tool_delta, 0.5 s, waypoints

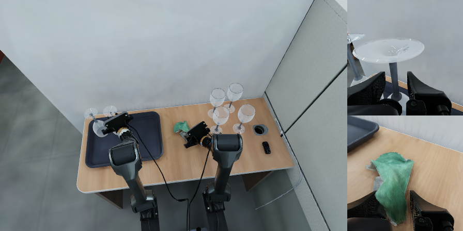R 65 1028 531, -47 63 62, 79 -1 61, 52. L -341 905 578, -56 20 81, 82 1 57, 36. Camera 1047, -2 84 54, 100 3 0

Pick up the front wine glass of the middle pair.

R528502469498518500547 L502506460498501495520
